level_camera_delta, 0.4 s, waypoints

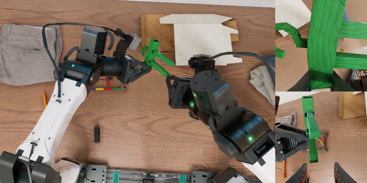R 95 585 210, -38 63 67, 89 45 8, 31. L 21 650 274, 86 48 15, 46 -63 -63, 21. Camera 921, 0 96 30, 100 0 0

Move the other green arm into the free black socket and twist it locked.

R516451515475476497510 L498500500516504503485
